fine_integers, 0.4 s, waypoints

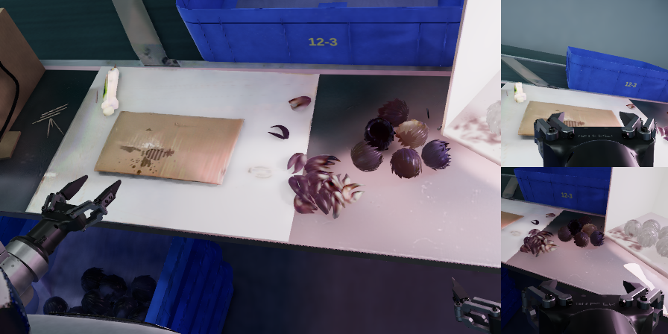R 299 -336 154, 78 24 -58, 28 -96 -1, 102. L 435 307 151, 93 -28 -23, -23 -95 22, 88. Camera -5 -186 858, 54 25 -81, 15 -97 -20
29852,-33581,15353,-26498,-3709,-13577,10180,43457,30715,15103,22389,-764,17121,8845

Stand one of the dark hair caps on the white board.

29852,-33581,15353,-26498,-3709,-13577,10180,48199,16374,13139,20358,932,13260,7886
